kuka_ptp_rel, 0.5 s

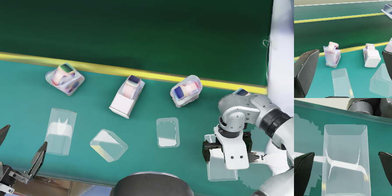R joints -83 -61 93 7 20 -65 92, 126 -161 79, -64 -7 -76, -10 100 0, 82. L joints 8 45 98 -47 -36 85 -82, 153 281 255, 89 -34 -29, -36 -93 1, 82. Camera 152 7 874, 15 5 -99, 5 -100 -4

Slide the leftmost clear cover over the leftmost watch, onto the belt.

R: PTP_REL {A1 6.50, A2 3.09, A3 -2.04, A4 3.50, A5 -11.12, A6 -0.37, A7 -8.38}
